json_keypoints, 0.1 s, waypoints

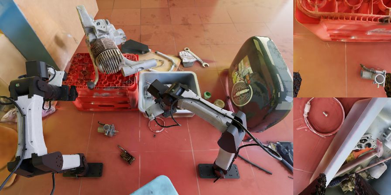R 268 -65 189, 27 6 -96, 82 51 26, 33. L 274 390 316, 48 -3 -88, 0 -100 3, 94. Camera -142 7 937, 54 2 -84, 1 -100 -1
{"right": {"points": [235.1, -72.1, 304.1, 246.3, -78.5, 181.9, 289.4, -51.6, 195.8]}, "left": {"points": [217.0, 393.3, 421.7, 273.8, 333.3, 317.7, 274.3, 447.2, 314.7]}}

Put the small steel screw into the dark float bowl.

{"right": {"points": [202.3, -20.0, 248.3, 227.4, -45.4, 131.1, 253.2, -3.9, 138.0]}, "left": {"points": [216.9, 393.2, 421.8, 273.6, 333.1, 317.9, 274.3, 447.1, 314.8]}}
